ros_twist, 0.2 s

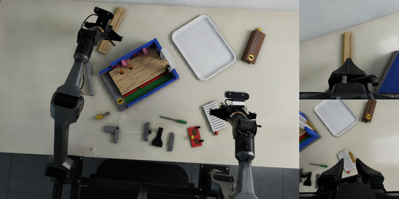R 280 -317 157, 40 0 -92, -2 -100 -1, 37. L 597 180 64, 49 -18 -85, -34 -94 1, 0. Camera 127 -26 1315, 14 1 -99, 7 -100 0

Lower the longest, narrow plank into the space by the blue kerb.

right_twist: {linear: {x: 0.000, y: 0.000, z: 0.000}, angular: {x: 0.00, y: 0.00, z: 0.00}}
right_gripper: {position: 0.038}
left_twist: {linear: {x: 0.003, y: -0.008, z: -0.020}, angular: {x: 0.00, y: 0.01, z: -0.02}}
left_gripper: {position: 0.040}
